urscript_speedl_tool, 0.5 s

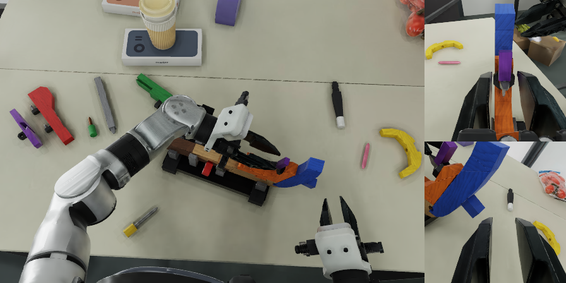R 192 554 142, 0 20 98, 89 -44 9, 17. L 99 549 217, 91 20 -36, -37 0 -93, 21. Camera 683, 0 91 41, 100 0 0

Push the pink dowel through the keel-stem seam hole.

speedl(in_tool([-0.042, 0.089, 0.046, -0.05, -0.56, 0.43]), a=5) # right
rq_move(182) # right
speedl(in_tool([-0.020, 0.030, -0.081, 0.11, -0.17, 0.27]), a=5) # left
rq_move(187) # left
